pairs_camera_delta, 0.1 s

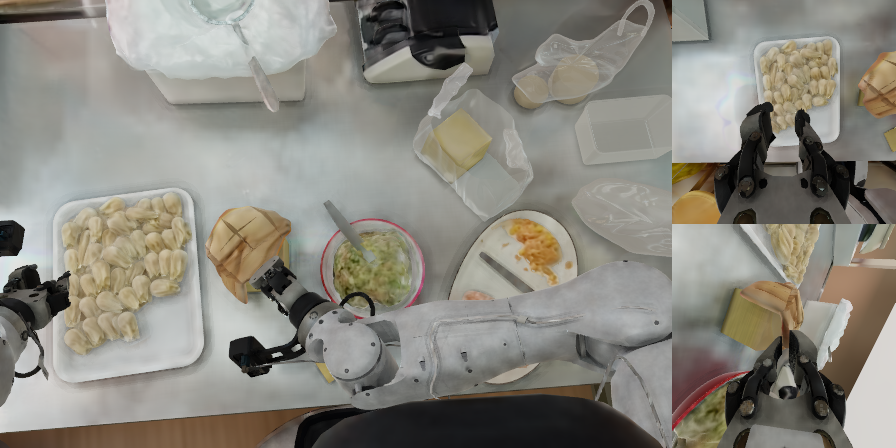R -112 75 903, -61 -41 68, -38 -60 -70, 9. L -406 83 826, -4 -31 95, 100 -7 2, 29. Camera 1005, 0 -30 -95

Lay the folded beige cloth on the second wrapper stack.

R: position x=+19 y=+25 z=+5 rotation rx=+1.8 ry=-2.1 rz=+0.6 grip=-9 | L: position x=+0 y=+0 z=+0 rotation rx=-0.1 ry=+0.0 rz=+0.0 grip=+1
